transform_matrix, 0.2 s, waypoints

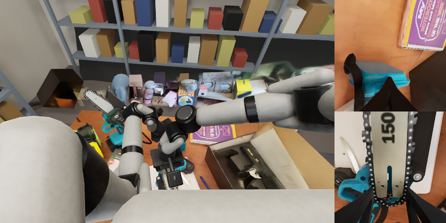R 334 63 119, -10 1 -100, -25 97 3, 40. L 503 35 88, 14 -60 -78, 7 -78 62, 0. Base. Camera 62 62 702, 70 0 -72, 0 -100 0
right matrix: -0.962 -0.254 -0.099 0.334 -0.256 0.967 0.009 0.063 0.094 0.035 -0.995 0.119; gripper: 0.040
left matrix: 0.988 0.066 0.140 0.503 0.138 -0.785 -0.604 0.035 0.070 0.617 -0.784 0.088; gripper: 0.000
base: 0.000 0.000 0.000

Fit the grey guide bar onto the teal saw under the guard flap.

right matrix: -0.963 -0.251 -0.099 0.335 -0.253 0.968 0.005 0.062 0.094 0.030 -0.995 0.119; gripper: 0.000
left matrix: 0.988 0.083 0.131 0.499 0.145 -0.792 -0.593 0.036 0.055 0.604 -0.795 0.082
